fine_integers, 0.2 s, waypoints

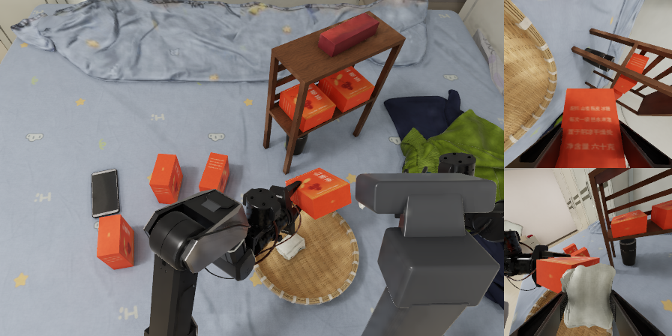R 332 -101 239, 43 76 -48, 72 -61 -33, 42. L 350 51 195, 70 -63 -32, 54 19 82, 49. Camera 0 194 876, 53 -4 -85, -4 -100 2
33192,-10142,23909,-21177,-7365,-9972,4230,35018,5140,19523,14781,12015,2089,4922

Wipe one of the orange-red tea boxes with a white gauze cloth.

28498,-7547,25757,-22941,-7044,-10970,0,32826,4992,18522,14338,14235,3690,614
